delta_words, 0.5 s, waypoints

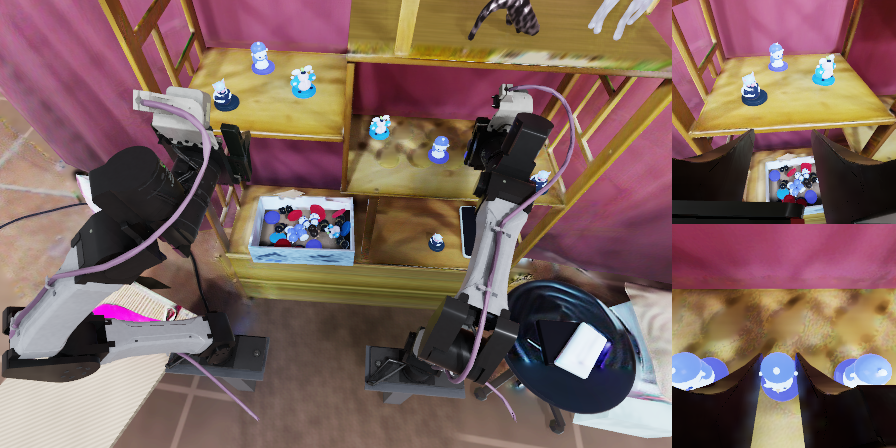R 313 562 572, 6 28 96, 100 0 -6, 32. L -161 395 419, 16 -8 98, 99 1 -16, 58. Camera 900, 1 84 54, 100 -1 0

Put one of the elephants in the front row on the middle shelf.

R down 2 near 3 tipnear 1 ccw 1 open 28 L right 1 tipaway 0 open 1
